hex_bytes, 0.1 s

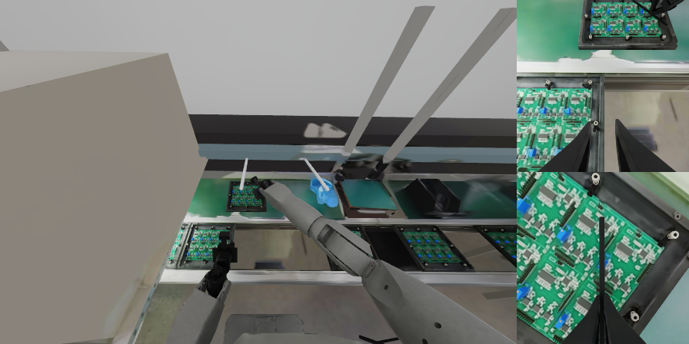R 10 780 588, -22 88 43, 81 -8 58, 4. L -131 723 260, 0 58 81, 100 0 0, 25. Base. Camera 827, 1 70 72, 100 -1 0

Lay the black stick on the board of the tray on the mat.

8567D78097F280A803FFF800800800800800800B4E800800800
